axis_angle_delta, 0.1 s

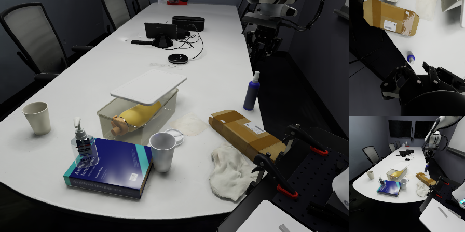R 502 -379 262, 0 1 -100, 100 1 0, 56. Camera 79 543 610, 57 -59 -57, -70 -72 5

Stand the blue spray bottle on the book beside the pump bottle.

position: 0.2 -1.6 -1.0; rotation: -0.88 -0.30 0.36 0.8; gripper: 5.6
